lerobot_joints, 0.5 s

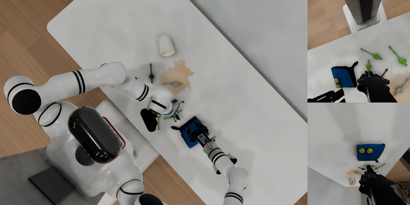R joints 24 66 30 68 148 -47 -113, 293 -206 93, 14 68 -72, -98 20 0, 29. L joints -87 -127 158 42 -80 -47 125, 290 -119 14, 11 -22 -97, 35 92 -17, 13. Camera 197 -74 1321, 5 5 -100, 69 -72 0
{"right_j1.pos": 23.8, "right_j2.pos": 66.1, "right_j3.pos": 30.3, "right_j4.pos": 67.6, "right_j5.pos": 148.1, "right_j6.pos": -47.4, "right_j7.pos": -113.5, "right_grip.pos": 46, "left_j1.pos": -87.3, "left_j2.pos": -127.4, "left_j3.pos": 157.6, "left_j4.pos": 42.1, "left_j5.pos": -79.6, "left_j6.pos": -46.9, "left_j7.pos": 125.4, "left_grip.pos": 20}

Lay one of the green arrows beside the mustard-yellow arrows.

{"right_j1.pos": 23.8, "right_j2.pos": 66.1, "right_j3.pos": 30.3, "right_j4.pos": 67.6, "right_j5.pos": 148.1, "right_j6.pos": -47.4, "right_j7.pos": -113.5, "right_grip.pos": 44, "left_j1.pos": -86.9, "left_j2.pos": -127.8, "left_j3.pos": 157.6, "left_j4.pos": 40.9, "left_j5.pos": -79.7, "left_j6.pos": -46.6, "left_j7.pos": 126.4, "left_grip.pos": 10}
